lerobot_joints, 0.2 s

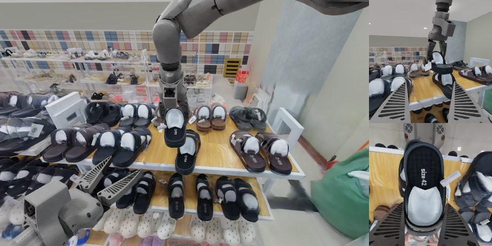R joints 58 3 -132 -70 20 30 57, 451 66 183, 31 -1 -95, 1 100 -1, 96. L joints 157 31 -25 -146 -30 -22 -9, 203 207 160, 91 -40 -10, -40 -92 0, 105. Base. Camera -100 26 515, 84 0 -55, 0 -100 1
{"right_j1.pos": 58.3, "right_j2.pos": 3.3, "right_j3.pos": -131.9, "right_j4.pos": -69.8, "right_j5.pos": 20.2, "right_j6.pos": 29.8, "right_j7.pos": 57.0, "right_grip.pos": 80, "left_j1.pos": 156.9, "left_j2.pos": 30.9, "left_j3.pos": -25.3, "left_j4.pos": -146.3, "left_j5.pos": -29.5, "left_j6.pos": -21.6, "left_j7.pos": -8.5, "left_grip.pos": 87, "forward.pos": 0.0, "left.pos": 0.0, "turn_left.pos": 0.0}

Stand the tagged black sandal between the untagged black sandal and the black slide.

{"right_j1.pos": 56.9, "right_j2.pos": 10.4, "right_j3.pos": -131.1, "right_j4.pos": -64.1, "right_j5.pos": 23.7, "right_j6.pos": 29.3, "right_j7.pos": 57.8, "right_grip.pos": 47, "left_j1.pos": 156.9, "left_j2.pos": 30.9, "left_j3.pos": -25.3, "left_j4.pos": -146.3, "left_j5.pos": -29.5, "left_j6.pos": -21.6, "left_j7.pos": -8.5, "left_grip.pos": 88, "forward.pos": -0.1, "left.pos": -0.2, "turn_left.pos": 0.0}
